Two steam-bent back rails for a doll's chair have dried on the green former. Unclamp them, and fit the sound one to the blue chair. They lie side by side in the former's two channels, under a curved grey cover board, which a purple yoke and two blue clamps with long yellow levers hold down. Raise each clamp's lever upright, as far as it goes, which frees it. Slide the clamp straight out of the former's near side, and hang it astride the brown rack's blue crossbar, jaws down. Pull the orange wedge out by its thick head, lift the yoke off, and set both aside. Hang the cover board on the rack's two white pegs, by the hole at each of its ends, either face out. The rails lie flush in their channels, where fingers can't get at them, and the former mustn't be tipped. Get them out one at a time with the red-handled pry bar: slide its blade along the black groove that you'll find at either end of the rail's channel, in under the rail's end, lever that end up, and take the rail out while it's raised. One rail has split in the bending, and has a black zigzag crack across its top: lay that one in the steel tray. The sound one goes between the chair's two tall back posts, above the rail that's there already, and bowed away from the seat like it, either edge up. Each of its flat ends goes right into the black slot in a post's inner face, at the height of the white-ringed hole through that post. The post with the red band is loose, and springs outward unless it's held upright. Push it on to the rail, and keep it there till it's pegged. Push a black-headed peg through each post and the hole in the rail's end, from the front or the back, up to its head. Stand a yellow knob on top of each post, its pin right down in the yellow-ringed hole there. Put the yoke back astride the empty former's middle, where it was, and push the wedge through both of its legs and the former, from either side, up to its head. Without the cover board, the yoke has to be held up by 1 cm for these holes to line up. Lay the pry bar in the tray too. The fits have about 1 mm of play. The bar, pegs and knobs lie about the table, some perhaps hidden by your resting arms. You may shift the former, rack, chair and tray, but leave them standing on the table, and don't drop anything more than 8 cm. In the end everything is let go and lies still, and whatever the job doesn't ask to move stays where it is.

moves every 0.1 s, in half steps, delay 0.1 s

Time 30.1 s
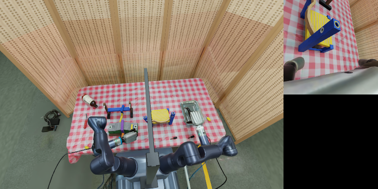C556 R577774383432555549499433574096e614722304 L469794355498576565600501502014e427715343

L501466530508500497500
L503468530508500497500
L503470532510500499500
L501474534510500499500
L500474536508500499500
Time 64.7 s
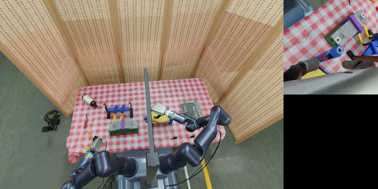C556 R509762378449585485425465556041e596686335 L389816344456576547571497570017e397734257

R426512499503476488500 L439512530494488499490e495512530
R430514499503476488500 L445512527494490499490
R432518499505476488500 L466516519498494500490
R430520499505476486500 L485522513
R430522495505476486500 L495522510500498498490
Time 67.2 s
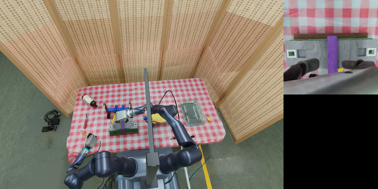C556 R450789376500598482400498491041e532698351 L376822350453579539564500577028e396739266

R492508497
R494504497
R498502498
hold
hold
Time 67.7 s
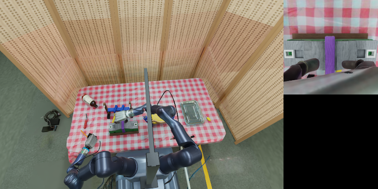C556 R449790375501598483400500490041e530699350 L376822350453579539564500577028e396739266

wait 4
R502520498
R504538498
R505542494
R501534494
R500518496500500500460
R500506500500500500460
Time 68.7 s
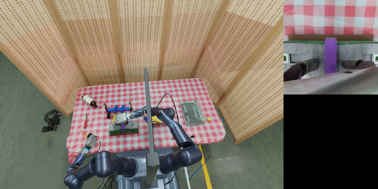C556 R450798374502599483401500489030e530705350 L376822350453579539564500577028e396739266

R500500504500500500485
R500500502500500500485
R500500502500500500485
R500472502
R500444502
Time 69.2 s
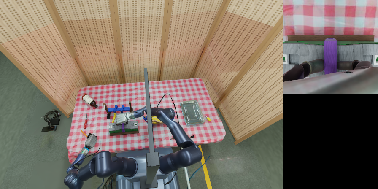C556 R450797374502598483401500489018e530704350 L376822350453579539564500577028e396739266

R498424504
R498424504
R498426504
R500432502
R498460502
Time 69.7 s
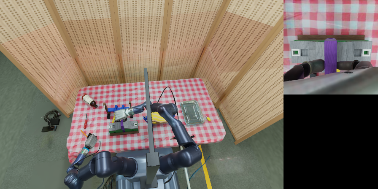C556 R450780374502598482401500490018e532691349 L376822350453579539564500577028e396739266

R500486502
hold
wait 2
R520488504497510506490 L511480491
R539478510495520510490 L522460482500498498500
R554470523489532513490 L522450500493490487540
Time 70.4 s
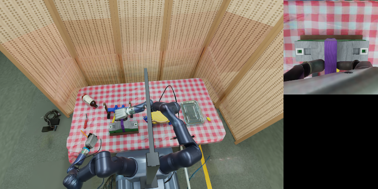C556 R452776374499598482400498492018e536686349 L378819350453579540564499576028e395736264

R559468530486536515490 L516452526486484480540
R561478536487538513490 L523456549486480479540
R560484538487540511490 L531470549486476479527
R536492524489526505490 L523484530493484485516
R533500527487526505490 L527486529493484485506
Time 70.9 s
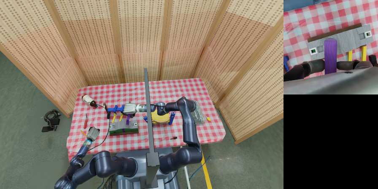C556 R466771381484596476403489521018e557685352 L385810357463589525552497585085e392727259

R540502538489530505490 L541484536490476481500
R535506532490524503490 L537482532495484485500
R529510533492524501490 L534486523497484488500
R532518543494528501490 L542486526494476483500
R529518535490526501490 L544484526498482484500
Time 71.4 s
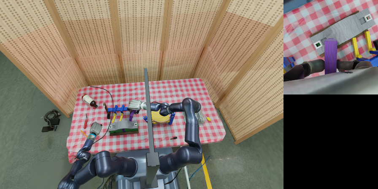C556 R474772389477594475410489541018e563686352 L393806365471595514537497593086e395732258

R524524537494522499490 L535488516495482485500
R523530547496524496490 L539486514493478485500
R525534547496526496490 L546480521497482486500
R518532546498522496490 L541482514497482488500e538544518
R517538550501522494490 L543482512497480486500e536540524
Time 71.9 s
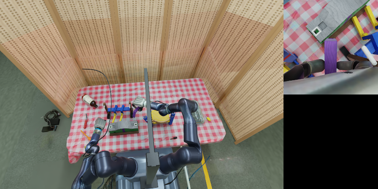C556 R482779401475594477420493560018e558687353 L404802369483598507519497598086e406746260

R519544552501524490490 L545476515499482490500
R509528529499514494490 L527486509499488494500
R505528529503512494490 L530484505499488492500
R512540543505516490490 L538482504497482488500e513518531
R513550548505518488490 L552476507497480486500e510518541
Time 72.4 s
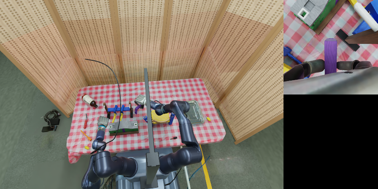C556 R486788412478596483431497572018e548691353 L412798371492600503504498600086e414755265

R507530529503512492490 L528484505498492498500
R504530520503508494490 L522488502498494496500
R505530527505508492490 L522490498499492494500
R508534525505510492490 L526486503501492494500e483496524
R504528519505508494490 L518490502500494496500e470488523
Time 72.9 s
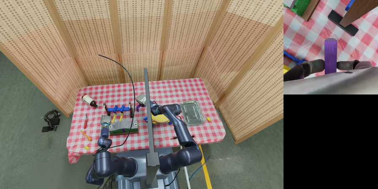C556 R488797420484598489438499579018e537698352 L420794371499600501493499600086e417758272

R502522516502506496490 L510492501500498502500
R501514510 L510494499
R502514504500502498490 L510498501e472486515
R502516502 L506500501e460478516
R500516500
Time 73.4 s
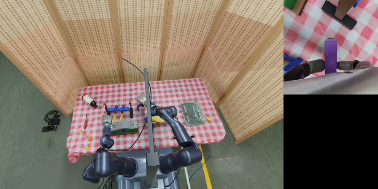C556 R489801423486599491441499581018e533703351 L422793372501600501489499599086e412756275

R502514502
R502514502502500498490 Le475484514
R502514500 Le466478517
R500510500
R500504502500502500525
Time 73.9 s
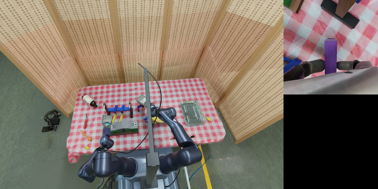C556 R489804424487599492441499581018e532706351 L422793371499600501490499600086e407752277

R500502500500502500525
R500502498500500500518
R500502498500500500506
hold
hold
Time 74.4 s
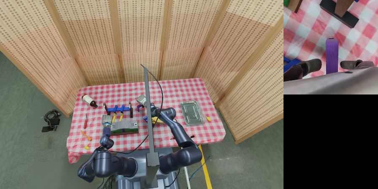C556 R489804424487599492442499582034e532707351 L422793371500600501490499600086e406752278

hold
hold
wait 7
R502476502 L528492505496504496500
R506454505 L557486510493510493500
R505452511 L555486512495510493500e484486559
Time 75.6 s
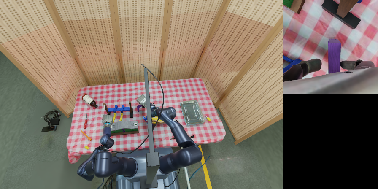C556 R490802423487599492442499582034e532705351 L425792372501600499492501600086e406752281

R501456506 L556494508498502498500e502498557
R498460500 L556498506
R498456504 L564500506502500502500
R500466502 L550500505e521504552
R500480502 L530502503502498500500e499488548
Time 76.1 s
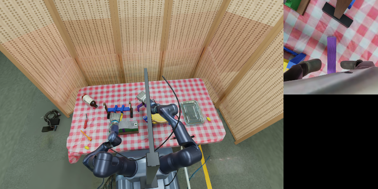C556 R490792424487599492442499581034e533695351 L440791374503600498493502600086e410754294

R500490502 L520502502502498504500
L518508498
L526508499500498502500e509494533
L518506498e498484538
L512504501
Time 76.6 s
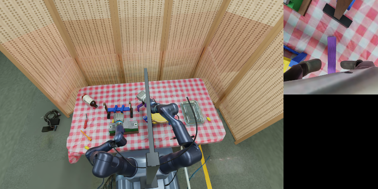C556 R490790424487599492442499581034e533693351 L446792374502600499491501600086e412753303

L510504501502500502500
L512504499
L512506497e503486532
L512506499500498502500e500480540
hold
